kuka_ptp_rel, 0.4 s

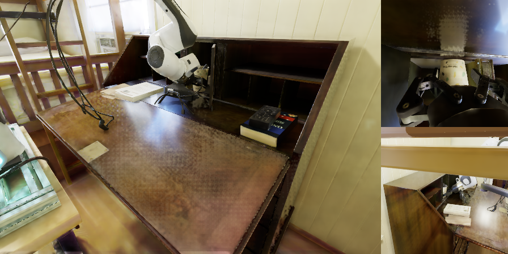R joints -2 41 -6 -103 142 149 -150, 758 -71 37, 86 18 -48, -20 98 1, 83. Camera 68 -662 287, 64 60 -47, 68 -73 -1

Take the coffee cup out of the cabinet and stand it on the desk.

PTP_REL {A1 3.05, A2 -5.08, A3 -3.03, A4 -3.01, A5 -3.18, A6 1.17, A7 4.72}
GRIP(82.6)
